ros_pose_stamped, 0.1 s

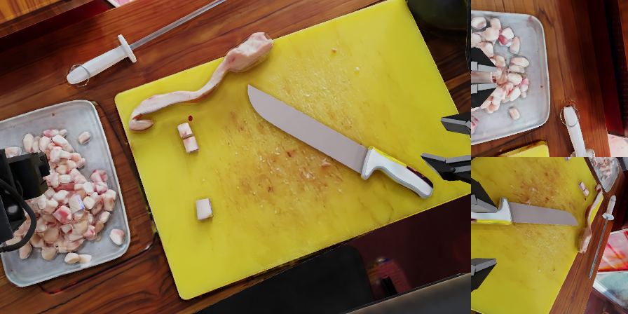R 248 -285 127, 50 48 -72, 69 -72 0, 55. L 382 310 77, 42 -2 -91, -4 -100 1, 13. Camera 163 45 836, 19 -5 -98, -25 -97 0
right_pose: {position: {x: 0.2480, y: -0.2845, z: 0.1266}, orientation: {x: -0.861, y: -0.347, z: -0.346, w: 0.139}}
right_gripper: {position: 0.0550}
left_pose: {position: {x: 0.3821, y: 0.3103, z: 0.0774}, orientation: {x: 0.977, y: -0.021, z: 0.214, w: 0.008}}
left_gripper: {position: 0.0133}

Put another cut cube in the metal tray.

right_pose: {position: {x: 0.2479, y: -0.2845, z: 0.1266}, orientation: {x: -0.861, y: -0.347, z: -0.345, w: 0.139}}
right_gripper: {position: 0.0561}
left_pose: {position: {x: 0.3865, y: 0.3345, z: 0.0570}, orientation: {x: 0.977, y: -0.018, z: 0.214, w: 0.003}}
left_gripper: {position: 0.0125}
